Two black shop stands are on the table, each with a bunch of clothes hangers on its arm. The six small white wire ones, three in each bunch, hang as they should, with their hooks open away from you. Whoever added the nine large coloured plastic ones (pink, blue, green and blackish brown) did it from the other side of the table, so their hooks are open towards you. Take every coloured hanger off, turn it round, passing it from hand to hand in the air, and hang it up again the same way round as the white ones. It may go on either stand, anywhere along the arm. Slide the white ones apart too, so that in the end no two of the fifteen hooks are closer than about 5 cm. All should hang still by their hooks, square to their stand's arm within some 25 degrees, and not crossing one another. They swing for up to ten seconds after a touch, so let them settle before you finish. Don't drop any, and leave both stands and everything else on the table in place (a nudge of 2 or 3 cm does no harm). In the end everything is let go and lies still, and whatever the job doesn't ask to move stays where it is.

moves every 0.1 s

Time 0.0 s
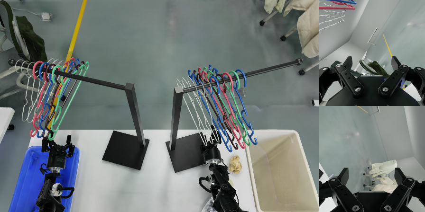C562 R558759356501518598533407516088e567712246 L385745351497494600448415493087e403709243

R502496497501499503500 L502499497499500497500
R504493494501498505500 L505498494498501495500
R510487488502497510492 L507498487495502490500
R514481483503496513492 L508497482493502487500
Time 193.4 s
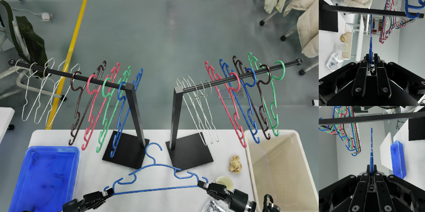C562 R534725286409505542502600491006e608693209 L456725281589504545500599490009e378692204

L501501499500500500486e498497504
L500500500500500500495
L500500500500500500495
L500500499500501500495
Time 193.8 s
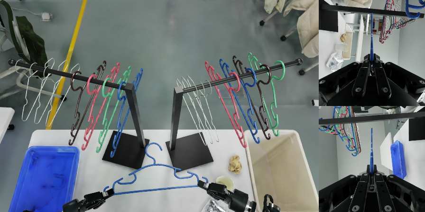C562 R534725286410505542502600491006e608693209 L456725280589504544500599490005e378692205

hold
hold
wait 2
R500500500500500500535
R500500500500500500535
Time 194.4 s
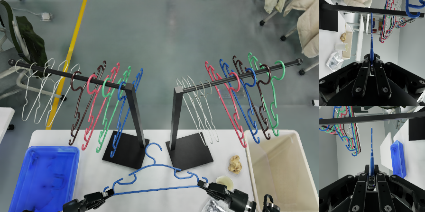C562 R534725286409505542502600491022e608693209 L456725280590504544500600490005e378692205

R500500500500500500527
R500500500500500500508
hold
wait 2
R502499496500502500500
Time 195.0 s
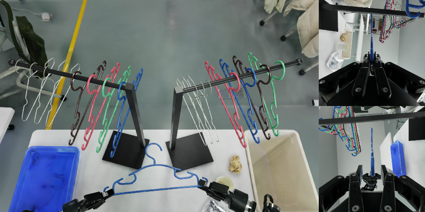C562 R534725286410506543502600491039e608692208 L456725280590504544500600490005e378691205

R505499492500503499500
R510498480499505500500 L497500501501499502495
R514497471499507500500 L493500502502497503495
R514499473501509497500 L485500503505495507495
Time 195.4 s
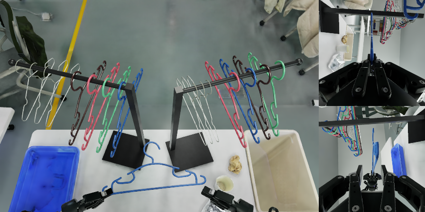C562 R538724278414506551502600492039e611686201 L454725281588506546497600493005e377689204

R512498480504509494500 L479499502507494510495
R506496495508508491500 L473499503508493513495
R501496507511506489500e497501486 L470500502508492515495
R499493513513506489500e495509487 L468501502508491515495
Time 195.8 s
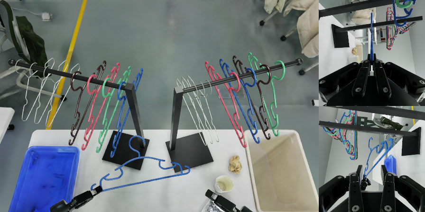C562 R540722278421510561516599505039e612681196 L443724283581515557479598505005e375680200

R500492513512508490500 L469501501508491515495
R499493512512507489496 L469501502508492515495
R499492512513506489500 L470501502508492515495e501482485
R499492513513507489500e495512492 L469501502508491516495e503486483
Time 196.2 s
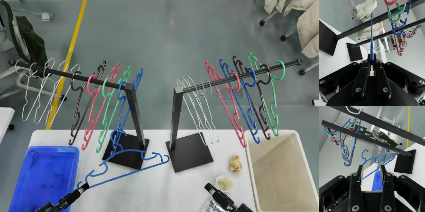C562 R540720284429511570534592521036e610683193 L430722286569522569457589515005e374671196

R499492513513507489500e494514492 L469504501507490515495
R499491513512507490500 L470503501507491515495
R499491513512507490500 L471501503508492515495
R499490513513507490495 L472500504508492514495e505499485
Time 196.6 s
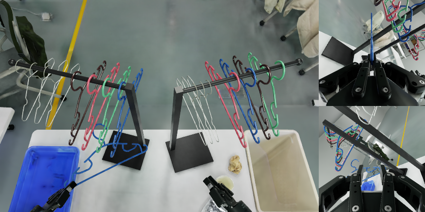C562 R541717290439508579552579532035e608688192 L418721288555525580437575519005e375666192

R499491513513507490495 L472499506508492514495e506505482
R498491513513507489500 L474496508510491513495
R498491513513506489500 L477494510511492514495
R498491514513506490500 L482489512512493513495
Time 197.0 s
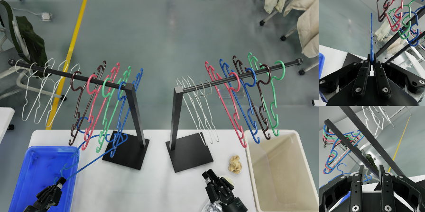C562 R541714295448502585568562540032e606694193 L408719292540523589421557521005e376668187

R499492514513507490500 L484485514513494513495
R499492514513507490500 L487481515514495513495
R499492514513507490500 L488478516515495513495
R500492514512507489494 L491474516515496512495e502512499
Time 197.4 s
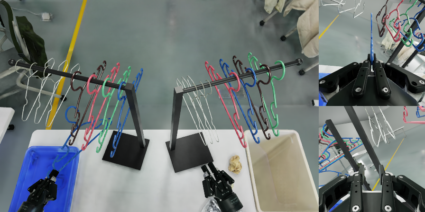C562 R541711301456494590581541542031e602701195 L403712298531512594410536525005e377671187

R499492514512507489494 L493472516515497512495
R499492514513507490495 L494467515516497511495
R499492514513507490500 L495466515516497511495
R500493513512507490500 L496464514517497510495
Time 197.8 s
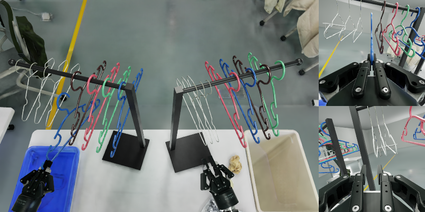C562 R541707307464484592590519539025e598707199 L401699304527496596405514527005e377674188

R499493513512506490500 L496462513517497508495
R499496509507504494500 L497475508511498504495
R499496508506504495500 L497480509509499502495
R499495509509505492500 L497477511511499502495
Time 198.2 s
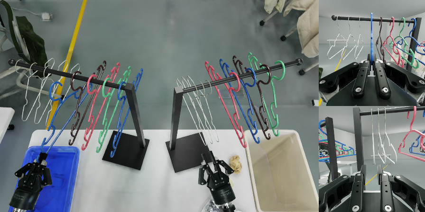C562 R541705310468476591594503534025e594711202 L400690308526482595404503527005e377678191

R499497506506503495500 L499476518511499501495
R500500502 L501481523509499499495
R500501500 L503489527507500499495
L504495529506500499495
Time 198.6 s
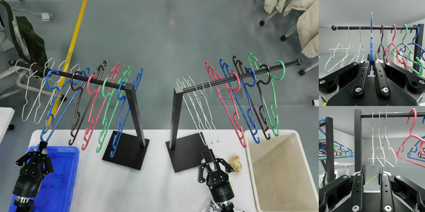C562 R541704311469473591595499532025e593713203 L401686317525474593404500526005e377686198

L504503526505500499495
L503507522504500499495
L502504513
L501505509503500499495
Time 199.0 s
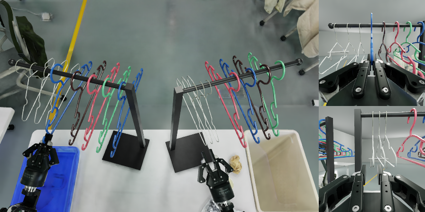C562 R541705311469474591595499532025e593713203 L402689324526470592404500527005e379694206

L501510508503500499495
L501511508503500498495
L501505505
L501505503
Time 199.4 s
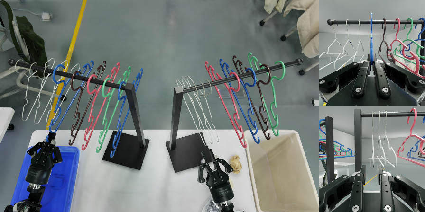C562 R541705311469474591595499532025e593713203 L402693326526468591404500527005e381698209

L500505502502499499495
L500505502
L501504502502500499495
L501504502
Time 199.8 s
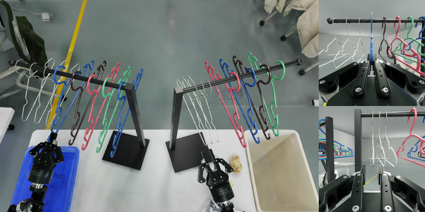C562 R541705311469474591595499532025e593713203 L403696327525466591404500527005e383701210

L500505502502500499495
L500504502
L500502502
hold
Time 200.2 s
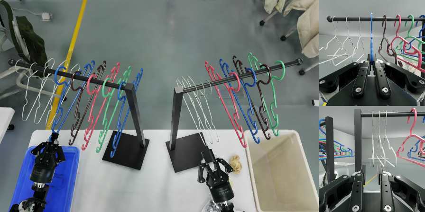C562 R541705311469474591595499532025e593713203 L403697328525465590404500527005e384702211

hold
hold
hold
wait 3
R498499504 L502503502503500499495
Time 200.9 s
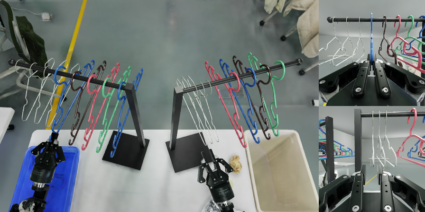C562 R541705312469474591595499532025e593713204 L403697328525463590404500527005e385703212

R497498509 L503507504505500499495
R495495515 L505510506504500498495
R493493520 L504509506504499498495
R492491521 L503508504
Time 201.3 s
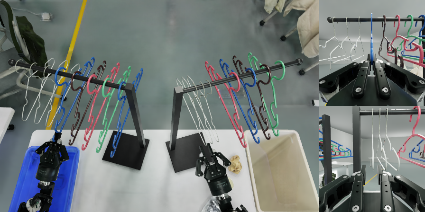C562 R539703318469474591595499532025e591714208 L404701330524458588403500526005e389708216

R492491520 L502506502
R495494511501500501475 L501503500500500500517
R497497504501500500475 L501501500500500500517
R499500501500500500487 L500501500500500500513
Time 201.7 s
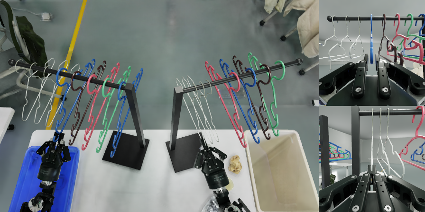C562 R538701322469473591595499532003e589715213 L404702330523457587403500526020e390709216

hold
hold
hold
hold
hold
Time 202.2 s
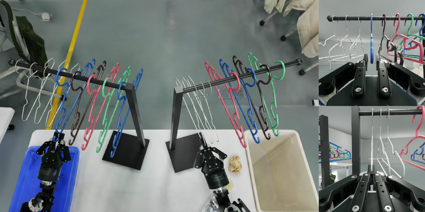C562 R538701322469473591595499532003e589715213 L404702330523457587403500526021e390709216

hold
L499502497
L498504493
L495506484
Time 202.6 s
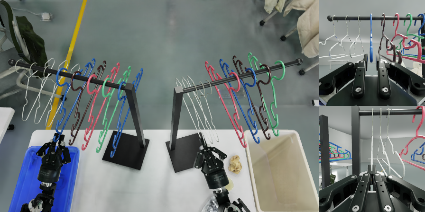C562 R538701322469473591595499532003e589715213 L404703328524457587404500526021e390709215

L493507477502500500500
L491517474498500501518e503504477
L491526476492500502518e501501473
L496521484493500501512
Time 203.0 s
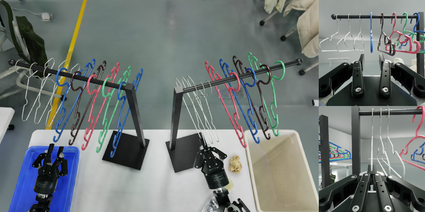C562 R538701322469473591595499532003e589715213 L401709319524461589404500527037e390709207

L496518487493500502526
L496518488493500502524
L494520487492499503516
L496514490494499502500
